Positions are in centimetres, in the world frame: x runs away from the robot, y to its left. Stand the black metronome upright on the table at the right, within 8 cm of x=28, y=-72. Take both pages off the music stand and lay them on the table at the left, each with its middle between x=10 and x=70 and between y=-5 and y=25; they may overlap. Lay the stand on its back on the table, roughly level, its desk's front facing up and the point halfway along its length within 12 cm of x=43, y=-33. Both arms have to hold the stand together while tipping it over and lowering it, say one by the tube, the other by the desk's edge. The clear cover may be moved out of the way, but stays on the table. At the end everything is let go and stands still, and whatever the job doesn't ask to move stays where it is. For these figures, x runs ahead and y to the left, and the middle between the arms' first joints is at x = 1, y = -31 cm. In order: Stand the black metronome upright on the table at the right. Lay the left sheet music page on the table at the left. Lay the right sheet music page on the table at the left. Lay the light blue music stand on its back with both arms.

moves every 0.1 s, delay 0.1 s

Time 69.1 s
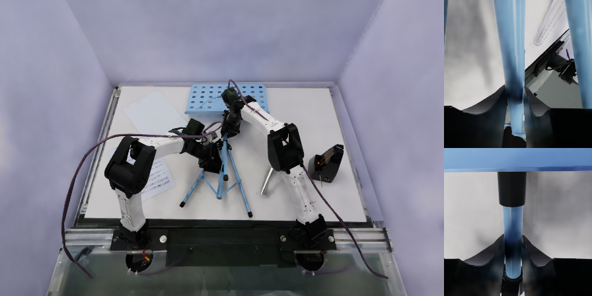C560 R500737402473593525594531488019 L501724352578562490563423510018

R497505496 L497503495497500502490
R497505496 L497503495497500502490
R497504496 L497503495497500502490
R497504496499499500528 L497503496497500502528
R497504496499499500528 L498503496497500502528
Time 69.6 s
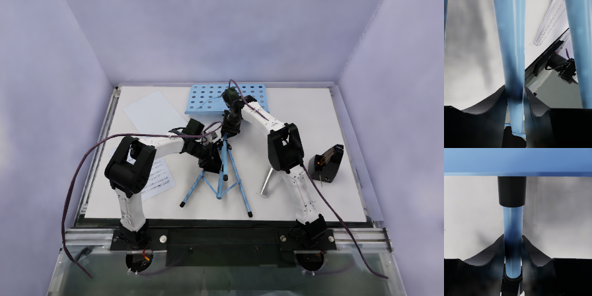C560 R500737402472593524594531488019 L501725352578562490563423510019

R498504497499499500526 L498503496498500501525
R506505496499501496500 L501498501
R511505497499502494500 L502494503504500498500
R512504498499502494500 L502494503504500498500
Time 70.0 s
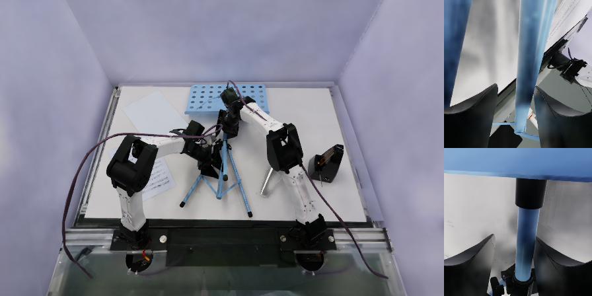C560 R496737401467591523593536490045 L500727350576564486565426514045

R510501499499502495500 L502494503504500498500
R513488496499501496500 L494487504503500498500
R515474492499501497500 L486480505503500498500
R519462488 L478473506503500498500
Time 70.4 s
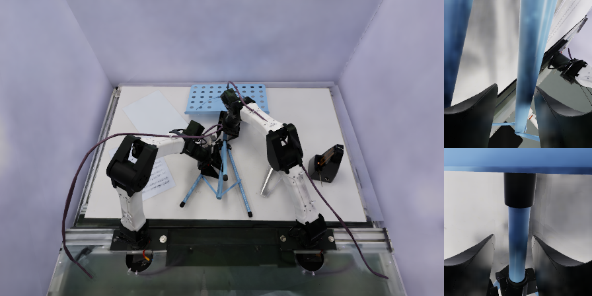C560 R498738400471593522594532489045 L499727351576564487565426514045

R522449485 L474468506502501498500
R519447487 L480472503502502498500
R524441481504500502500 L479466502501503498500
R531441473504501502500 L475460500501504497500
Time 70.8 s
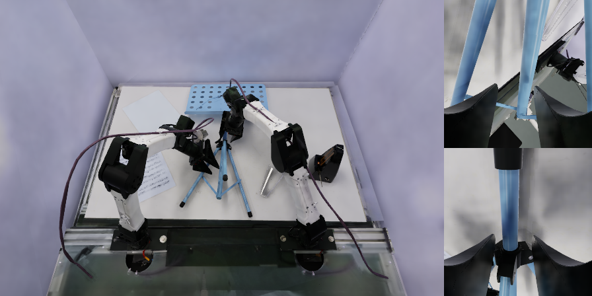C560 R502730395472594520595531489045 L491722354575565490566426515045

R539441461 L467450501501504497500
R541435459 L463443502501504496500
R532449473 L474455496500504495500
R519467486 L488469490498505495500
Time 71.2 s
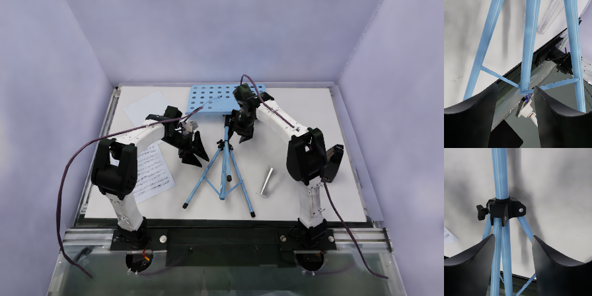C560 R512715384472593522594531488046 L481711358575566492566426513045

R508487495 L499483486497505496500
R505498496 L504486489498504496500
R505498497 L505486493500503495500
R504497498 L505486495500503495500
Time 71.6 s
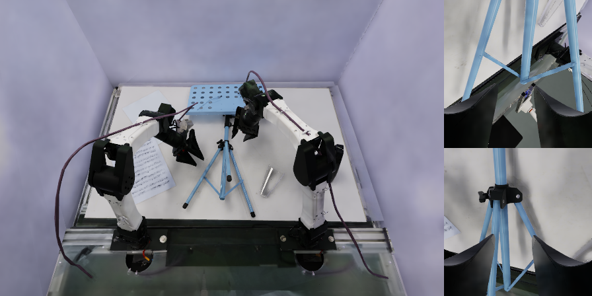C560 R514710383471593524594532488046 L478709356575566490567427514045

R503497498 L505487497501503495500
R503497499 L504489498501502497500
R502497500 L503493499
R501496500 L502497499
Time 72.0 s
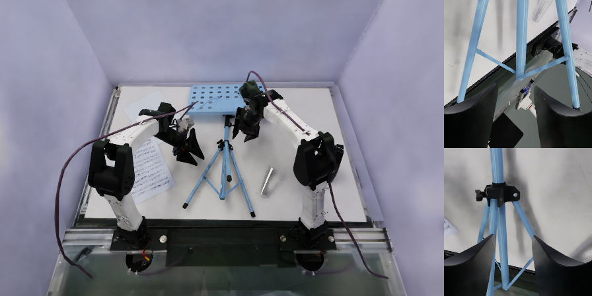C560 R515711382472593523594531488046 L479706355577563489564424512045

R499496500
R499496499
R499496499
R499496500
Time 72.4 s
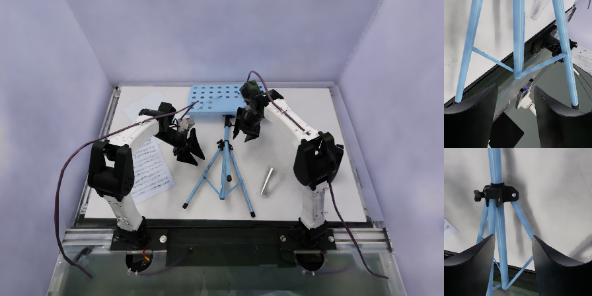C560 R515711382472593523594531488046 L479705355577563488564424512045

R499496500
R499497500
R499498501
hold
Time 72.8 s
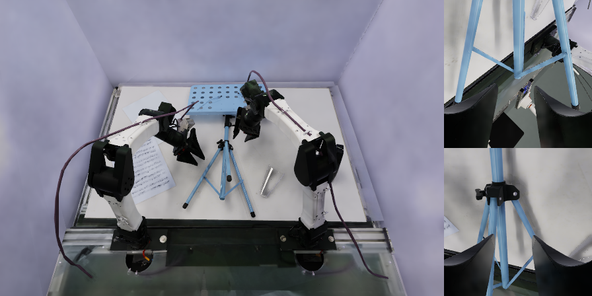C560 R515710382471593523594532488046 L479705355577563488564424512045

hold
hold
hold
hold
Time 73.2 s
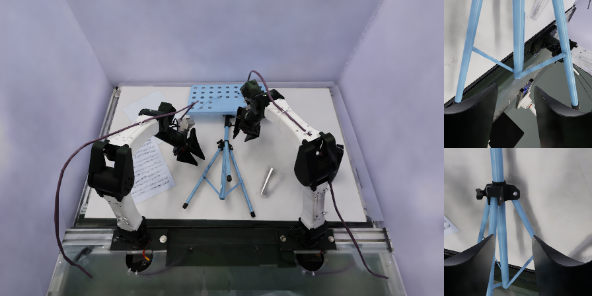C560 R515710382471593523594532488046 L479705355577563488564424512045

hold
hold
hold
hold
